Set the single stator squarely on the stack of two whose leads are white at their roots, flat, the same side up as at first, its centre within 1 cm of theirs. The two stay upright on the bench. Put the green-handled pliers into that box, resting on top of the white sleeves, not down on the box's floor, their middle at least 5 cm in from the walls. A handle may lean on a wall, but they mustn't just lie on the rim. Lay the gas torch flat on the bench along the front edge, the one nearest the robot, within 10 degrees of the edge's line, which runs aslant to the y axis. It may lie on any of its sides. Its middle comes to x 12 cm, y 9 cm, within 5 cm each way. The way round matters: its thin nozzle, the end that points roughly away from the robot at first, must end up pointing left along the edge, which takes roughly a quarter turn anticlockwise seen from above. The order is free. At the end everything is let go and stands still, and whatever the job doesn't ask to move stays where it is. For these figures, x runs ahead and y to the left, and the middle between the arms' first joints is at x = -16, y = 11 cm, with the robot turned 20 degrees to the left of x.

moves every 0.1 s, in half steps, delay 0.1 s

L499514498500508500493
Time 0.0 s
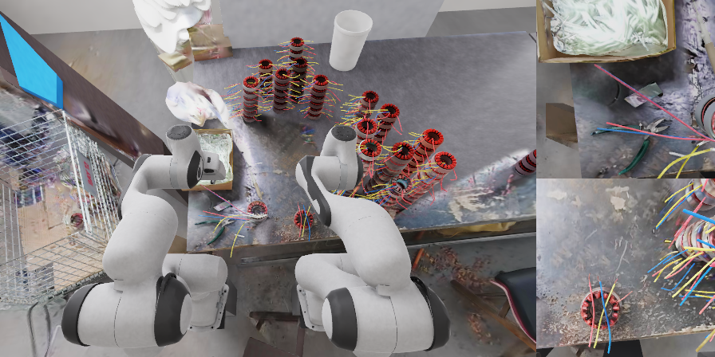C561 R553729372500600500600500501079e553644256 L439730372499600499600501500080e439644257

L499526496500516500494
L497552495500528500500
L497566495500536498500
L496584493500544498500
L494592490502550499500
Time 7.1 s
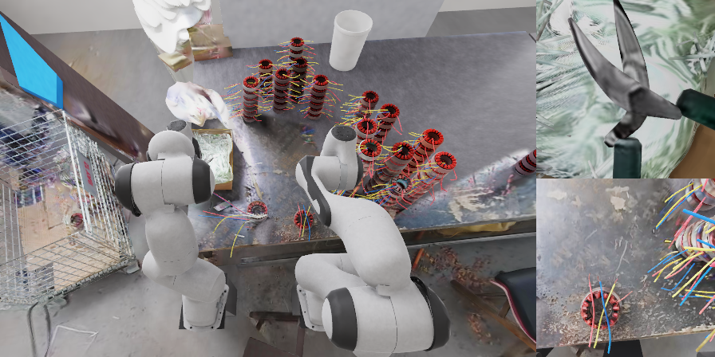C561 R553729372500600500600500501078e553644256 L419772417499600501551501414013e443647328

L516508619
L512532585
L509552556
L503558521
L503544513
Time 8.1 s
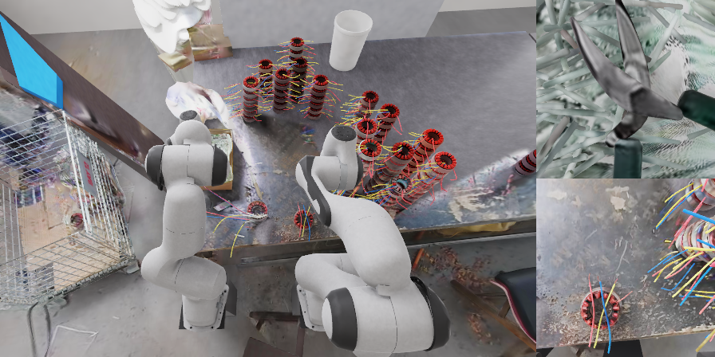C561 R553729372500600500600500501078e553644256 L422787439500600500551500414013e447664349

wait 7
L502500500500500500524
L502500500500500500524
L502500500500500500523
L498496501
L498496501
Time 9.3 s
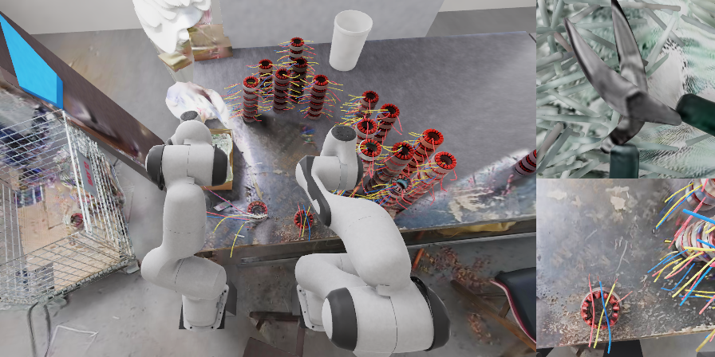C561 R553729372500600500600500501078e553644256 L423788439500600500550500414037e447665350

hold
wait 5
R493516496500500500469 L498476500
R483532494500500500469 L498452500
R468560488500498500483 L500424498
R458574486500498500505 L501418496
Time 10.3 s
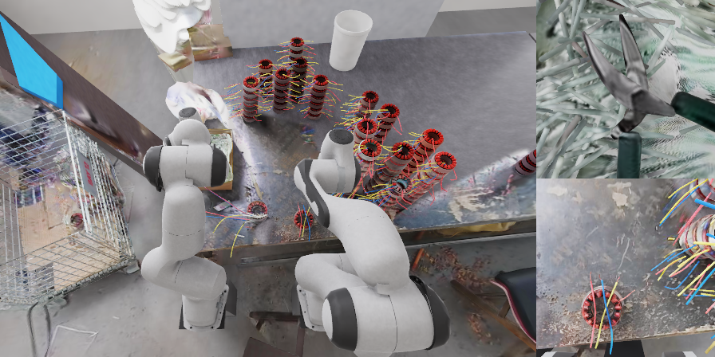C561 R551733371500600500600500501042e553644258 L422781439500600500550500414037e447661346

R449592481500500500506 L500406498
R445602481 L500392500
R441608480502498500500 L500396498
R443608480 L500414498
R447598483 L498452500
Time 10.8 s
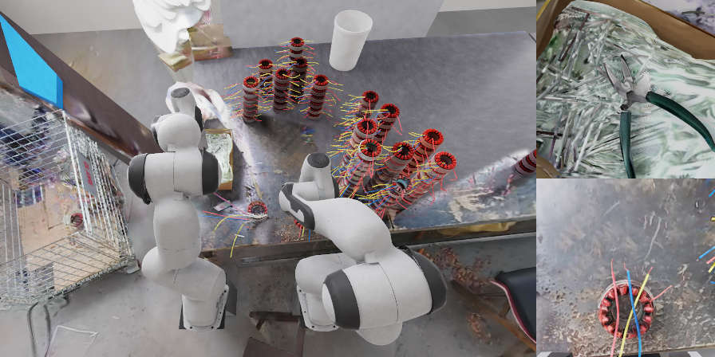C561 R538758365500600500600500503047e553640270 L422756439500600501550500414037e445651335

R450590484 L500470502
R462566489500498500500 L500488502
R471552491 L500494502
R484528496
R490516498
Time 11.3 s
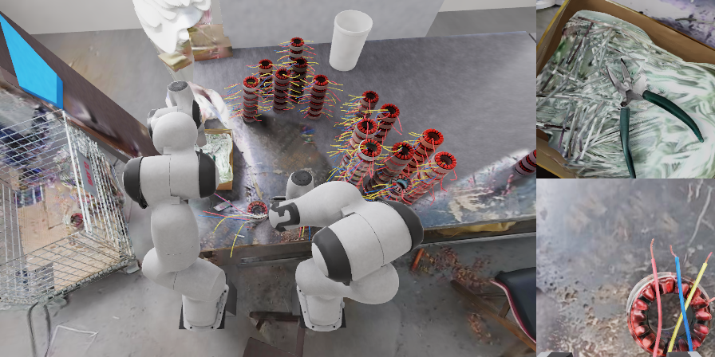C561 R528776362500600500600500504047e549637291 L422750439500600500551500414037e444649332

R496504501
hold
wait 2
R506522501
R514544501
R524568502
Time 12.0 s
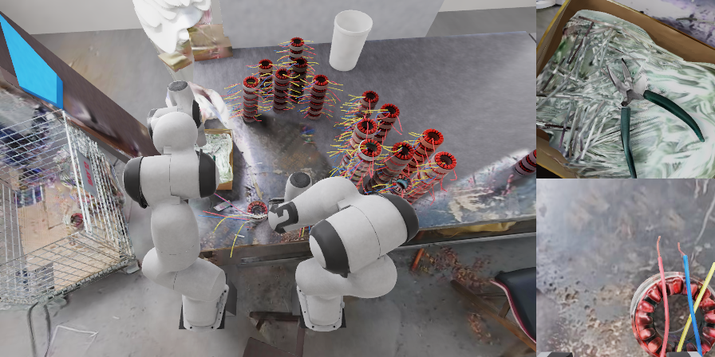C561 R527778361500600500600500504047e548638295 L422750439500600500551500414037e444650332

R528574505
R519560507
R511548505
R503538505
R498538501
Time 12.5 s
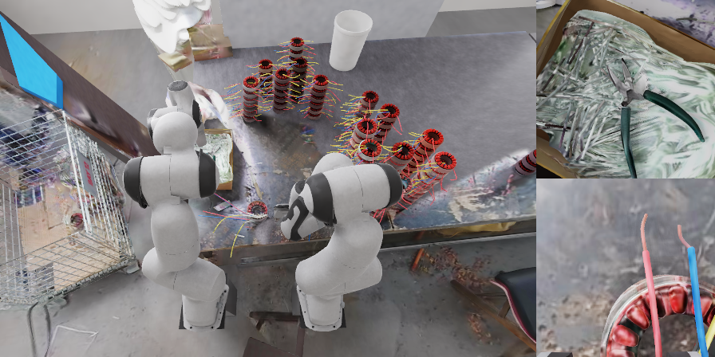C561 R532795362500600500600500504047e547644322 L422750439500600500551500414037e444650332

R501538502
R501534502
R502518500
R502506500
hold
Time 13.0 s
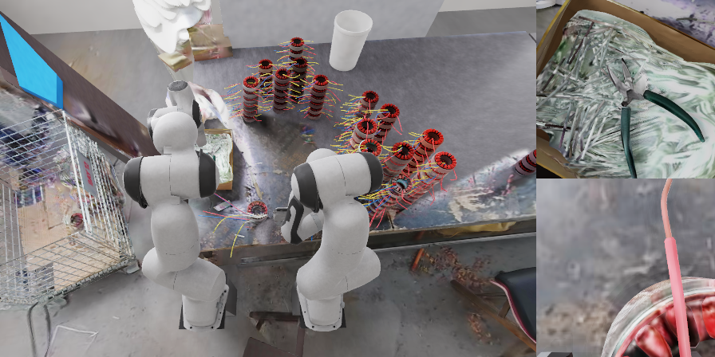C561 R532802362500600500600500504047e542650332 L422750439500600500551500414037e444650332

hold
hold
hold
hold
hold
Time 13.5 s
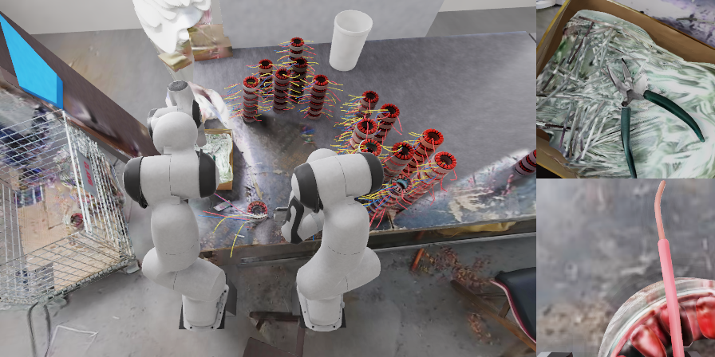C561 R532802362500600500600500504047e542650332 L422750439500600500551500414037e444650332

hold
R500500500500502500460
R500500500500502500460
R498500500500500500469
R498500501500500500476
R498500501500500500476
